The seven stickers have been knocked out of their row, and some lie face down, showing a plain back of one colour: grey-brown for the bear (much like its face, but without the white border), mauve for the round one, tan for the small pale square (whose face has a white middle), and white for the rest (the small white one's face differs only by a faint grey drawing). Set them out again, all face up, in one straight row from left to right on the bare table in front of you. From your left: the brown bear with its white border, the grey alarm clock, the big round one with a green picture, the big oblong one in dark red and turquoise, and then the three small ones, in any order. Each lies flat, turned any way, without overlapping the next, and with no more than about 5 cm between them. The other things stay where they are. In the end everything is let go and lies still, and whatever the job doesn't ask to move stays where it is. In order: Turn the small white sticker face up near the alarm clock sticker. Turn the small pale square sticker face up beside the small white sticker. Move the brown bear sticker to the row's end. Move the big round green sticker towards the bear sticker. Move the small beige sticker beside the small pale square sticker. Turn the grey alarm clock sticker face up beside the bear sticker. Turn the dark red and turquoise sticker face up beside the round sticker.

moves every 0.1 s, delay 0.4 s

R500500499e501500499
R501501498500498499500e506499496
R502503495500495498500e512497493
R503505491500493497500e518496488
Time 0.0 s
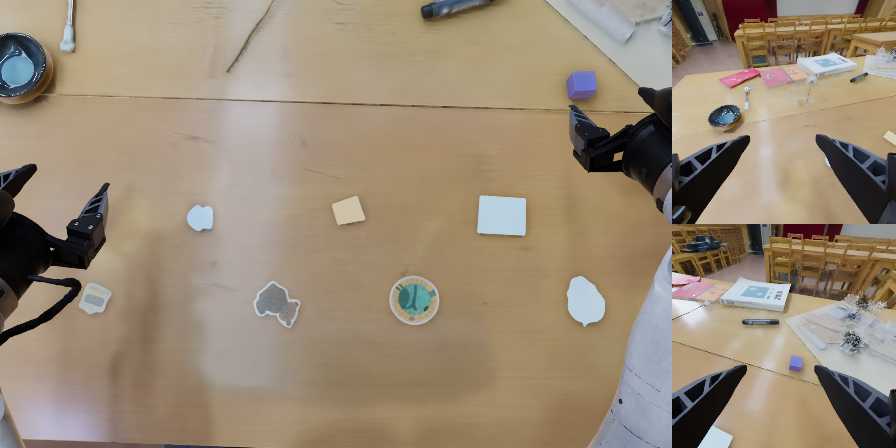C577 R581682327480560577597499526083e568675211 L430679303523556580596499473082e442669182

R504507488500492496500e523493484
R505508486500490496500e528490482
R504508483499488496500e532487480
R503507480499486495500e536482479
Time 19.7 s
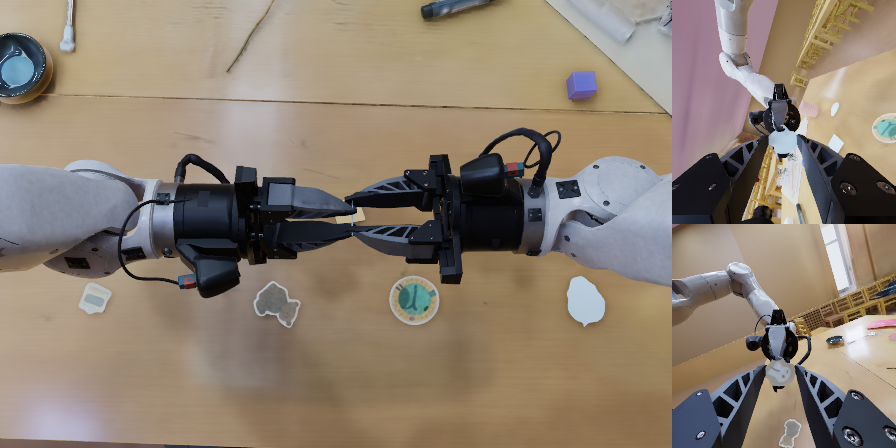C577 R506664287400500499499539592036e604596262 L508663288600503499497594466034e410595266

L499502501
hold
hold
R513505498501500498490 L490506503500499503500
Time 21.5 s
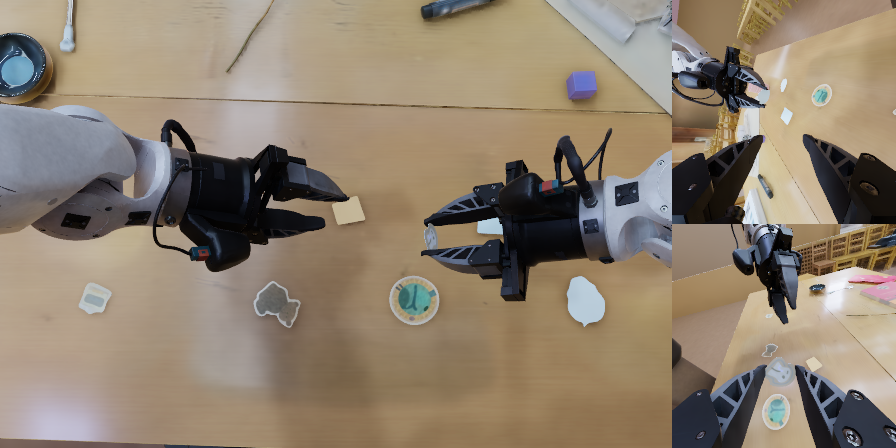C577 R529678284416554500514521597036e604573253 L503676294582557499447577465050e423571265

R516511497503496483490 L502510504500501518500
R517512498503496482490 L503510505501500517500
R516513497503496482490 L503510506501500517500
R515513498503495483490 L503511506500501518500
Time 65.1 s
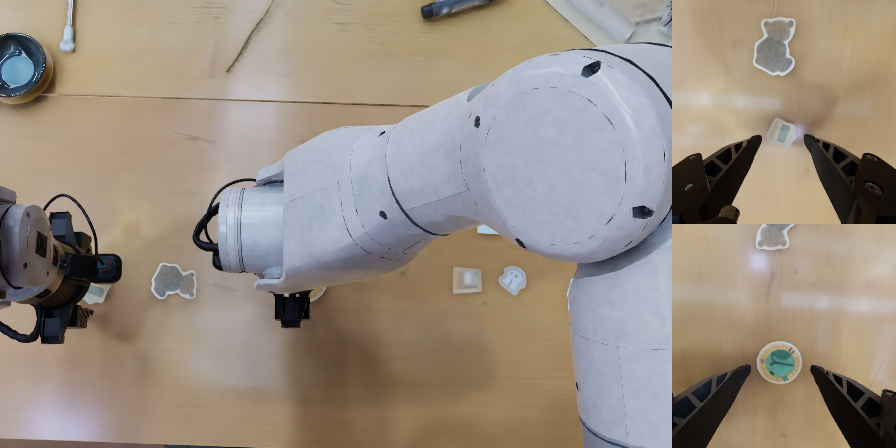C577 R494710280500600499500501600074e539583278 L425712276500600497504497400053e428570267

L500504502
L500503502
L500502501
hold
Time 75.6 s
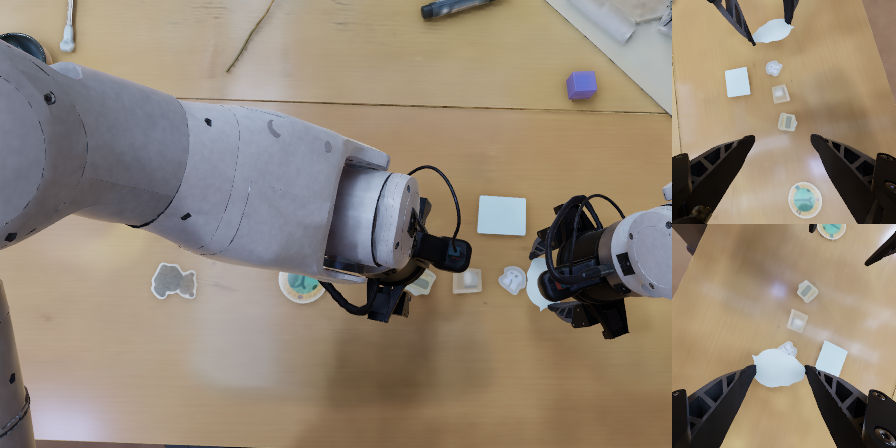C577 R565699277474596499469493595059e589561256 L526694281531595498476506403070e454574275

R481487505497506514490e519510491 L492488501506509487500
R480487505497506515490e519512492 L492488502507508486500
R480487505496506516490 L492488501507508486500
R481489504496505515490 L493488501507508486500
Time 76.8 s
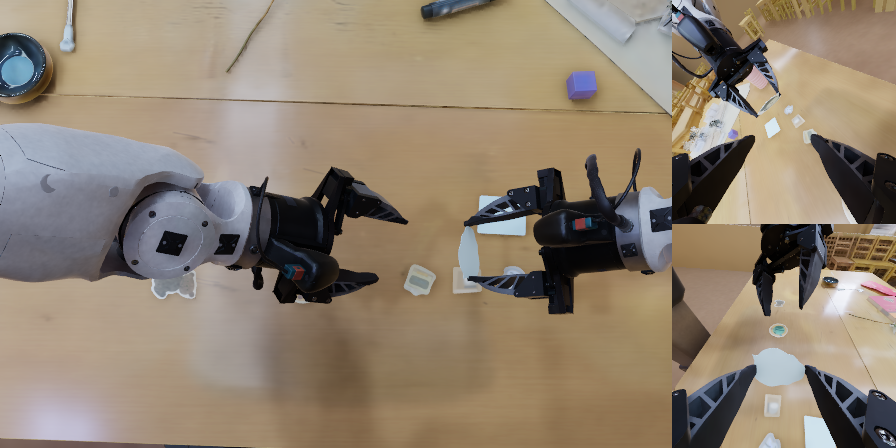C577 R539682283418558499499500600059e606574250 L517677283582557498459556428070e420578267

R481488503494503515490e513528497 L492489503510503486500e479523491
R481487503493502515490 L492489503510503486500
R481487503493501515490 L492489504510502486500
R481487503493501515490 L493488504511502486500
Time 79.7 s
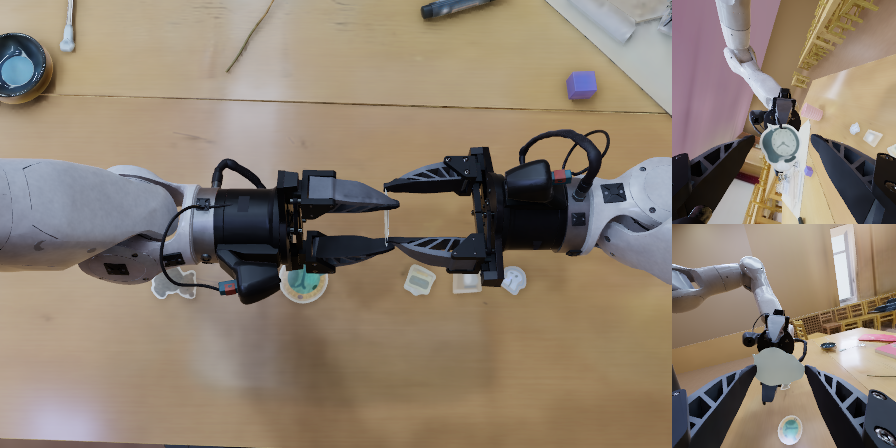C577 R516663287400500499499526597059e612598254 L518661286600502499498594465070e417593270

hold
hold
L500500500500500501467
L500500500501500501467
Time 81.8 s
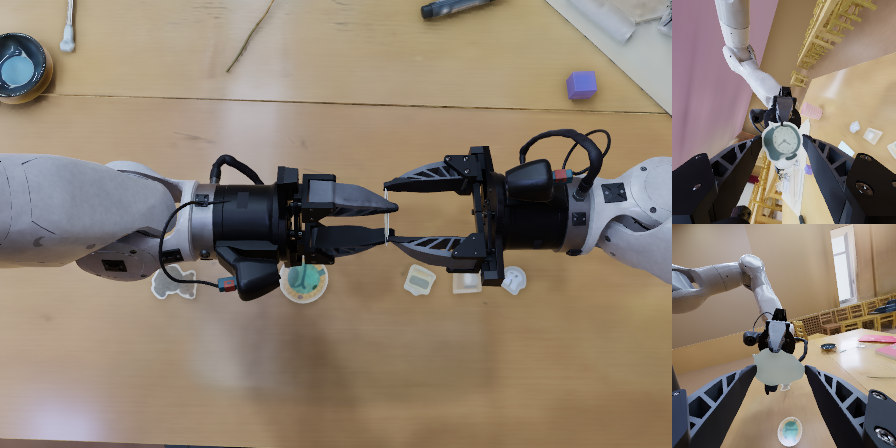C577 R516662287400499499499525597063e612598254 L518660287600502500498594465046e418591271

L499503500
L499502500
R512504502500500499500 L488507499499500502490
R523507504 L477512497497500504490
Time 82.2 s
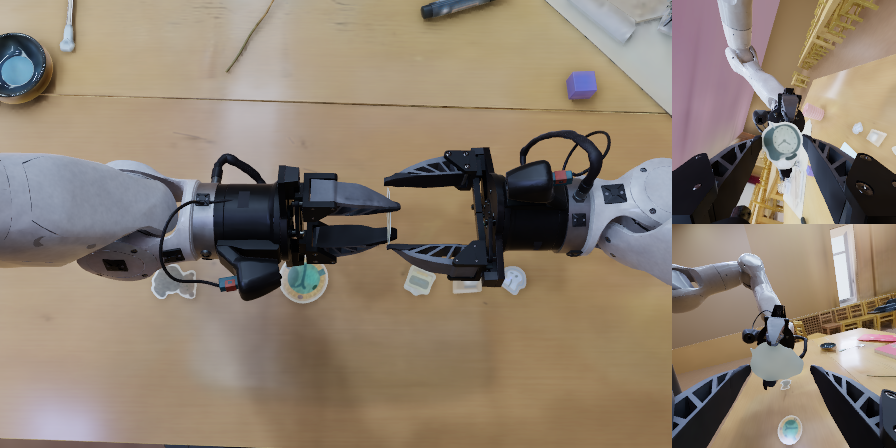C577 R516663287400500500499526597073e612598254 L519660287600502499498594465046e418591271

R527512507500501493500 L476514499493499509490
R525514507501500487500 L482513499490499513490
R520510507503500485500 L486509497489499513490
R517509507503500485500 L488509496489498514490
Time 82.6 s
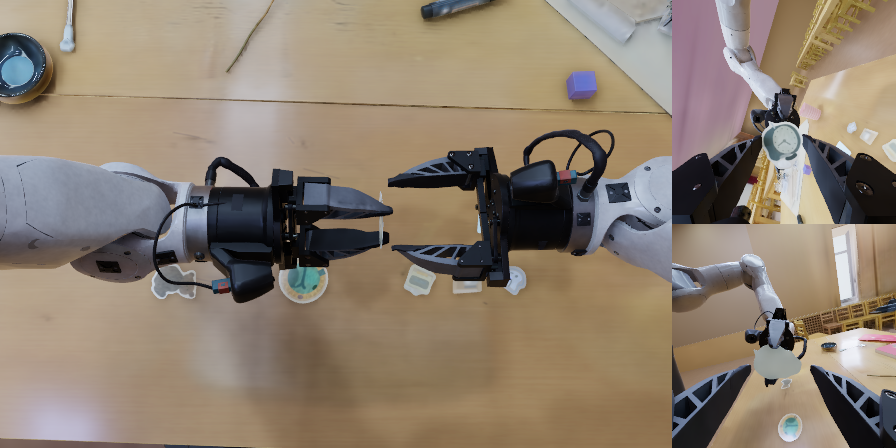C577 R519663287400500499499525597073e612598253 L515662286600504499496593464046e417590270

R514508505502500486500 L489510497490498514490
R513508505502500486500 L490509496490498513490
R511508503502500485500 L489509497490497514490
R510507503502499485500 L490509497490496514490
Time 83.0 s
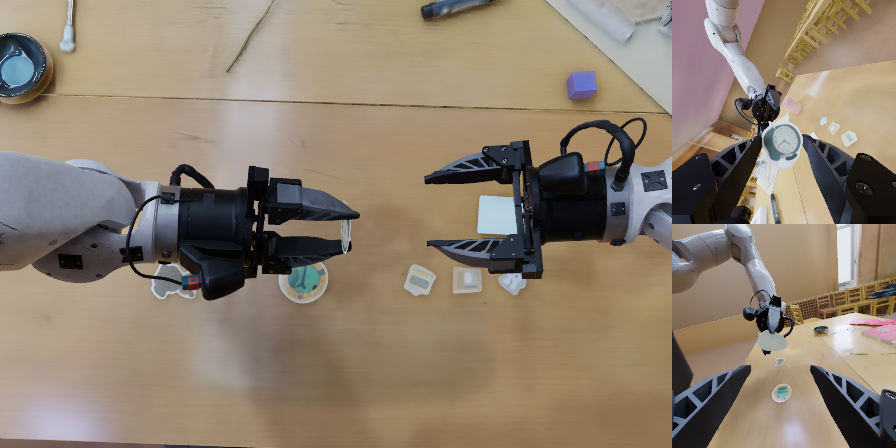C577 R528669289402518498503524597073e614593249 L507668286597522499480585451046e417583267

R510507503502499486500 L490509497490495514490
R510508504502499486500 L490510496490495514490
R510508503502499485500 L491509496490495514490
R510508503502499485500 L491510496491495514490
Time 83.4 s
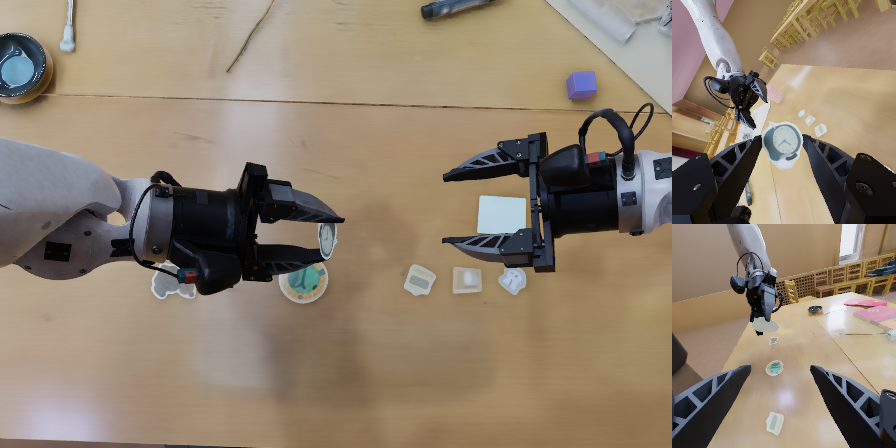C577 R533673291408539499507520598073e614586247 L503672285591542499467571438046e424572266

R510508502502499485500 L490510497492494514490e524484495
R510508502502498485500 L490510497491493514490e522486494
R509508503502498486500 L491509497492493514490
R509509503501499486500 L492509497493493514490
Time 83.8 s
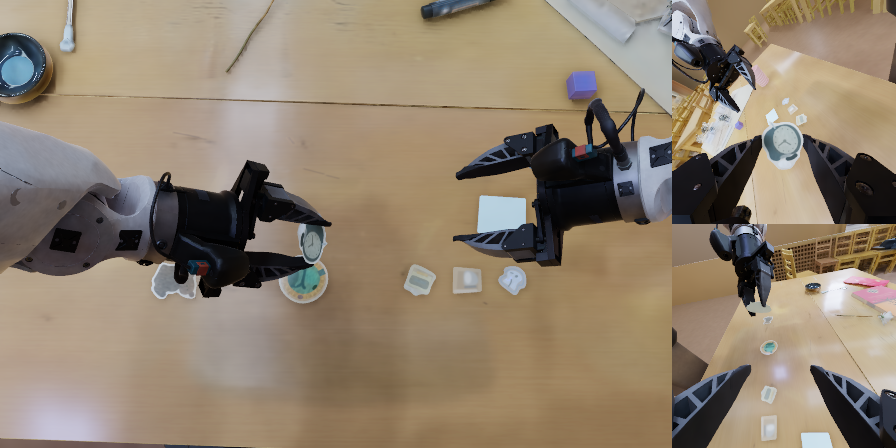C577 R538677293420560499510516598073e610578248 L498677284579562499459551424046e436562265

R510510502501499485500 L491510496493493514490
R510509502501498485500 L491511496493492514490
R509509502501498485500 L491511497494492514490
R508510503502498485500 L491510497494492513490
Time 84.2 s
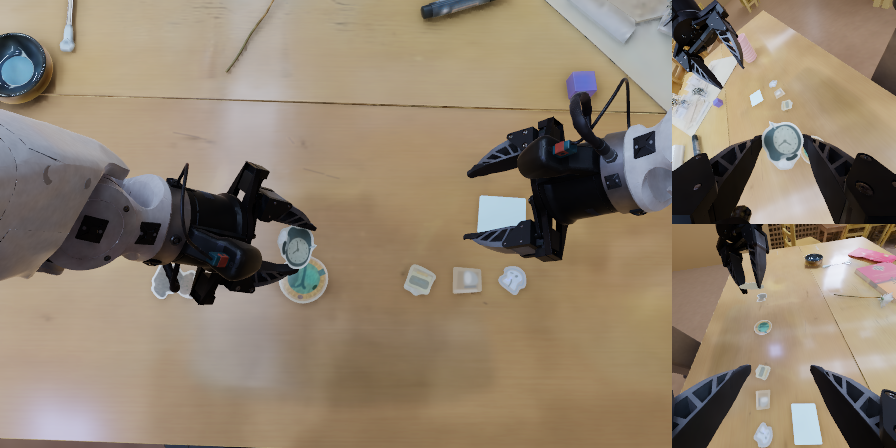C577 R542681294434575499512511599073e605571250 L494682284564577499459532415046e447556263

R508510503501498486500 L491511497495491513490e515497496
R509510503501498486500 L491512497495490514490
R509512503501498486500 L491512496495490514490
R508512502500498485500 L491512497496491514490
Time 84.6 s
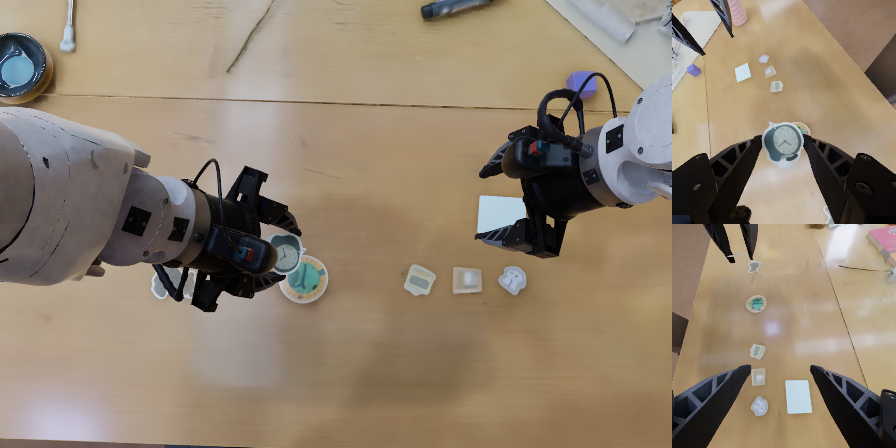C577 R546685295450587499512508599073e599567253 L490686283549587498465518408046e457554261

R509514502500498485500 L491513498497491514490
R509514503500497486500 L491515498497490514490
R511517503500498486500 L489518497498490514490e505510509
R511519505500498485500 L489519497498490514490e501513513
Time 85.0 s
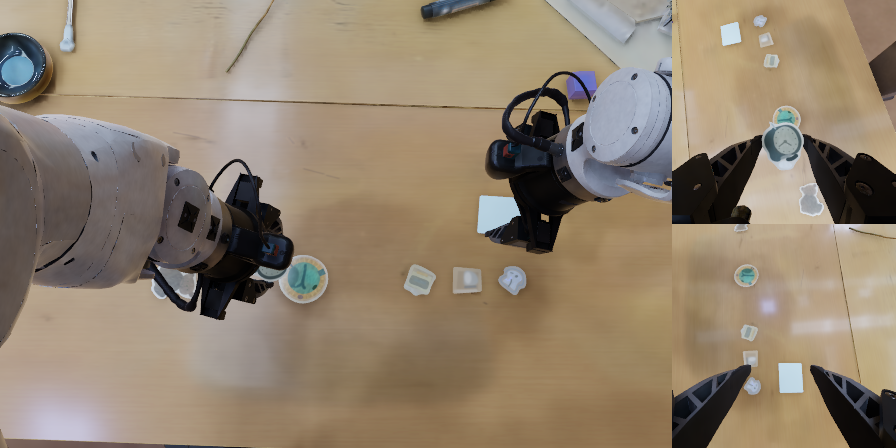C577 R550690297472596499510504599073e589564258 L485692282528596498478504402046e464554260

R511523504500499489500 L490523496499492509490
R509524504500499495500 L491524498500496506490
R509522502499500497500 L489522497499496505490
R508517502500500497500 L492517499500497504490e489516514
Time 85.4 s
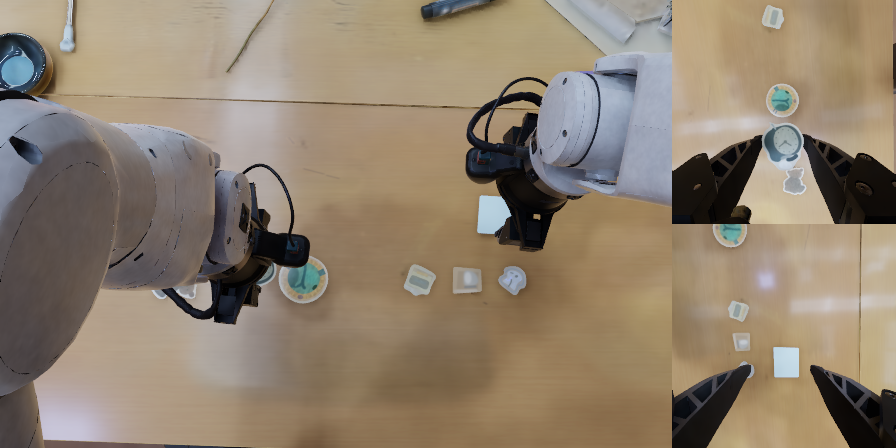C577 R555695298491600499508502600073e581564264 L480698281510599498492498400046e469557262

R506513500 L495514500e484514513
R504511499 L500512499
R503510500 L500510500
R502508500 L498508500
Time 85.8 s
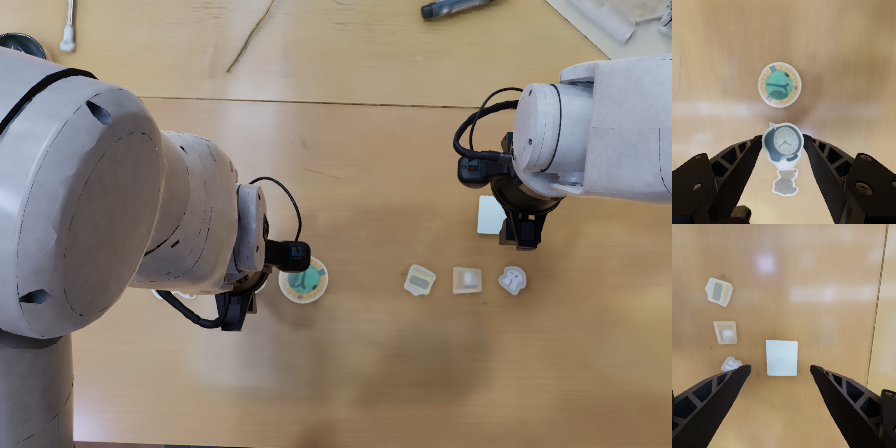C577 R558704300499600499507501600073e577570270 L476707280501600497499497400046e470564268

R502506500 L499507501
R502505500 L499506501e493506505
R502505500 L499505501e492506504
R502504499 L500504500
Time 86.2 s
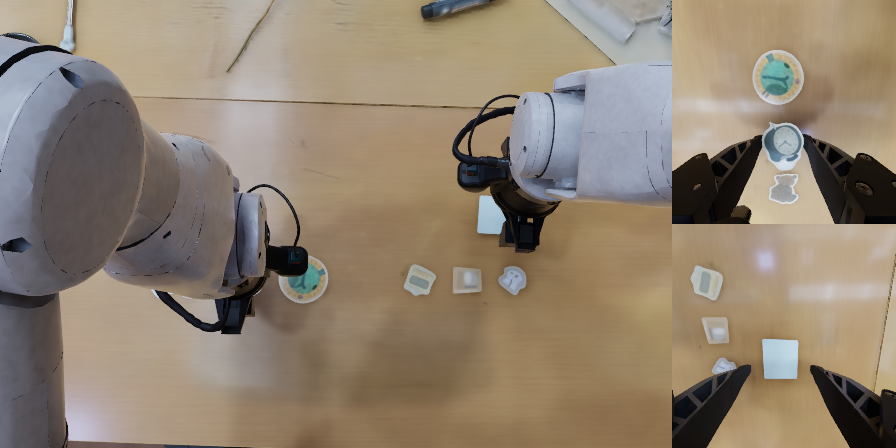C577 R559708300500600499507501600073e576573272 L475711279500600497500497400046e466569271

R501502499 L501504500
L501504501
L501503501
hold
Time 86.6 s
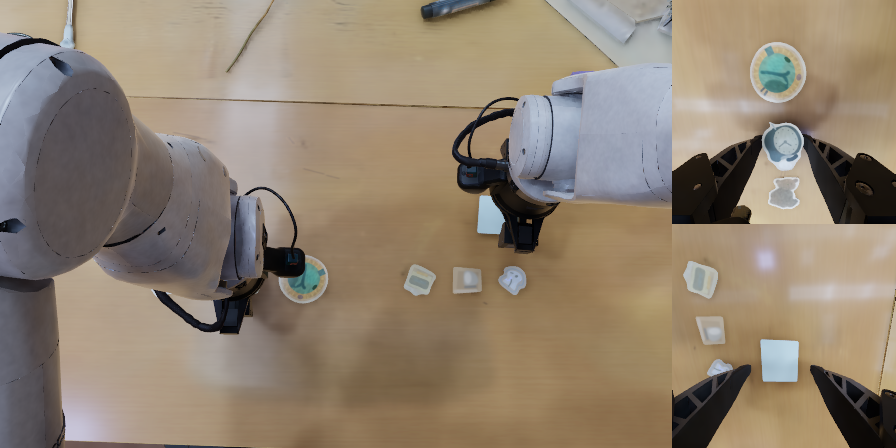C577 R559710301500600499507501600073e576574272 L474714279500600497500497400046e465571273

hold
hold
R500507501499500500492 L500500501500500500514
R499513501499501500492 L500500501500500500514
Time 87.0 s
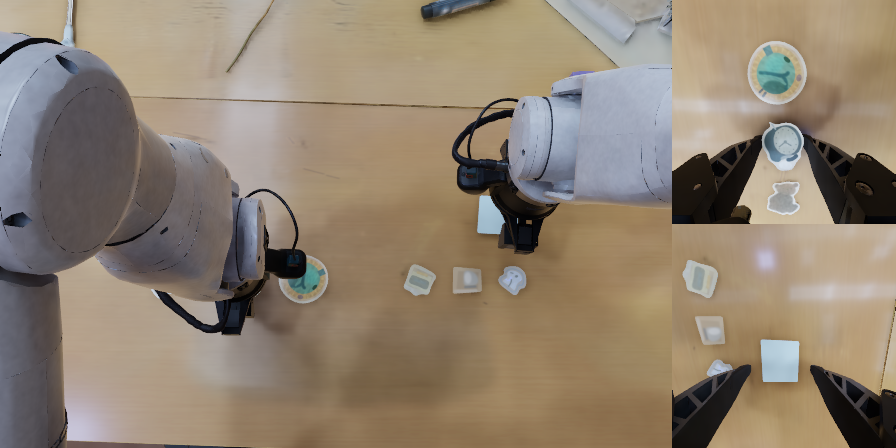C577 R559710300500600499507501600073e576575273 L474715279500600497500497400046e465572274

R499510500500501500494 L500500500500500500510
R498507500 L500496500
R499506500 L500492500
R499506499 L500491500
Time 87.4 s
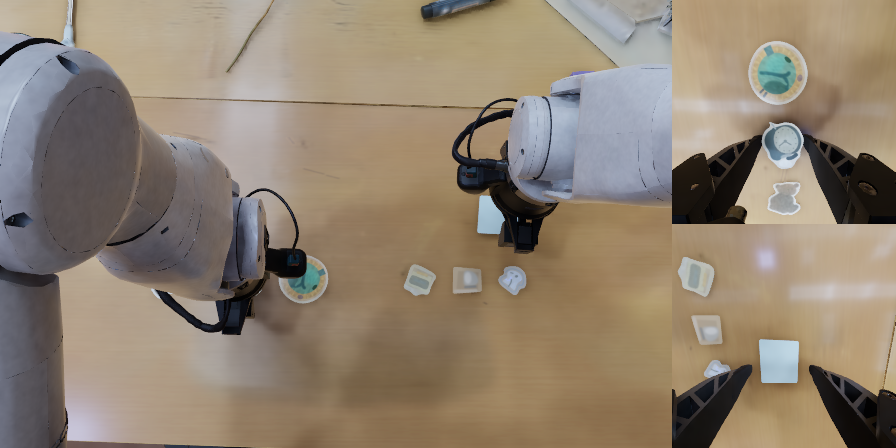C577 R559712301500600498507502600069e576576273 L474715279500600497500497400053e465572274

R499503500 L500493499
R498502500 L500494499
R498501501 L501494499
R498501500 L501494499
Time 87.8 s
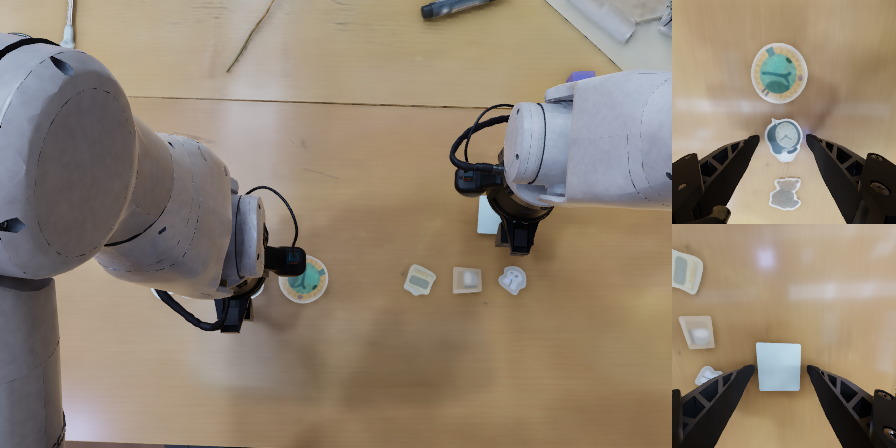C577 R559715301500600499508501600065e575579275 L474713280500600498500498400059e465571273

R498501500 L501495499
R498501500 L500496500
R498501500 L500498500
R498501499
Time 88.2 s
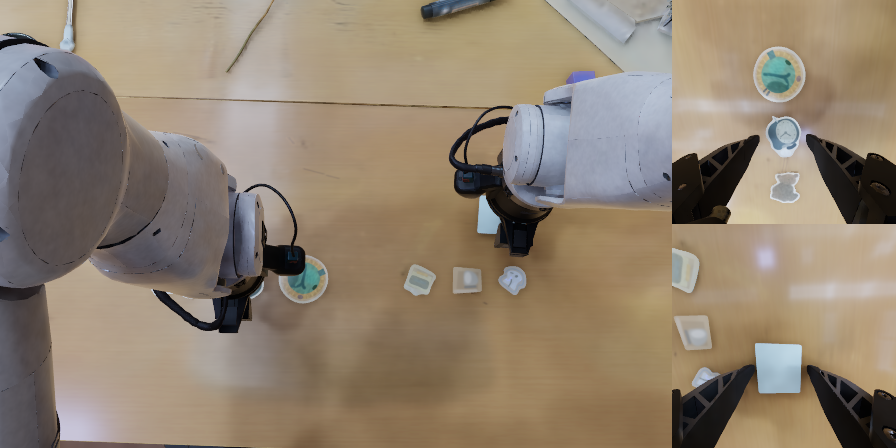C577 R559716301500600499508501600065e575579275 L474711279500600498500498400059e464569272

R499501499
hold
R499501499
R499501499
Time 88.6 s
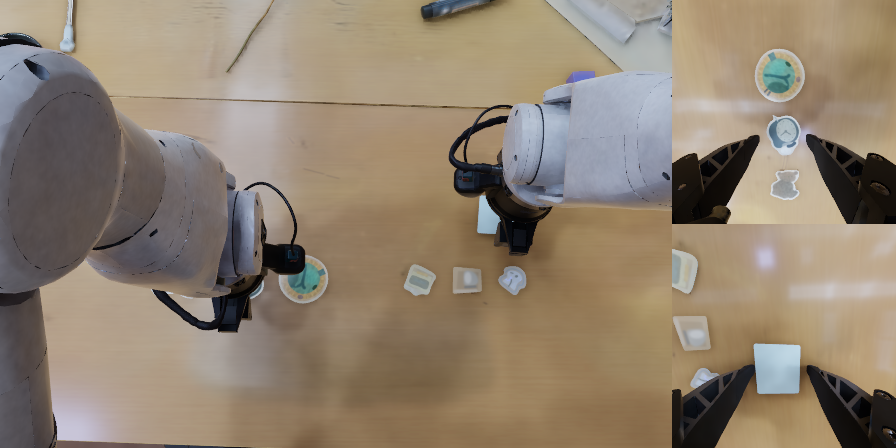C577 R559716301500600499508501600065e575579275 L474710280500600498500498400059e464568271

R499501499
R499501499
R499501499499500500475
R499501499499500500475
R499501497499499500485
R499501497500500500491
R499501497500500501491
R499501497499500501491
R499501497
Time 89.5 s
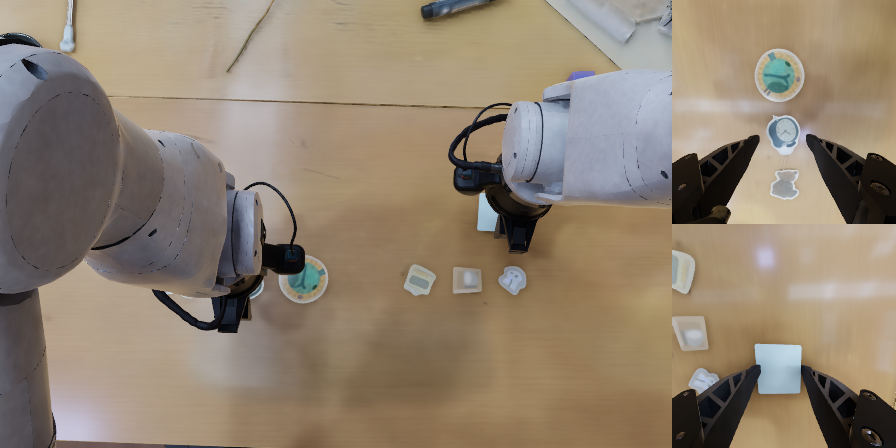C577 R559716302500600499508501600049e575580275 L474710279500600498500498400059e464568271

R499501497
R499501497
R499501497
R499501497
